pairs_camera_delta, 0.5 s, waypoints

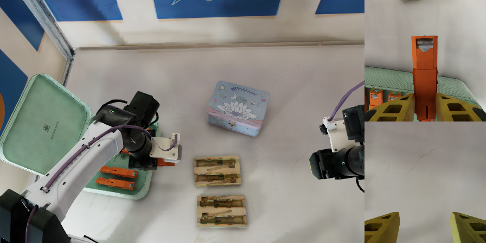R 354 103 685, 4 19 98, 99 -16 -1, 45. L -81 108 789, 23 44 87, -2 89 -45, 18. Camera 856, -10 -45 -89

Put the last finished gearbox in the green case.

R: position x=+0 y=+0 z=+0 grip=-1 | L: position x=-113 y=-29 z=+23 rotation rx=-0.1 ry=+6.6 rz=+7.6 grip=-14
